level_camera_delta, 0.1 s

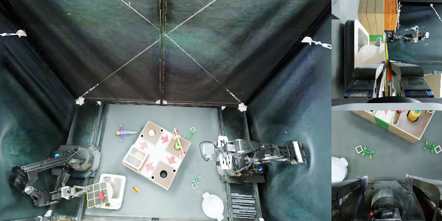R 276 960 208, -22 97 2, 3 -2 100, 59. L -402 1147 65, 96 -1 27, -2 -100 0, 3. Camera 1244, 2 90 43, 100 -3 0

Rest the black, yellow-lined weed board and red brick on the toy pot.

R500500500500500500501 L503500503500499500497
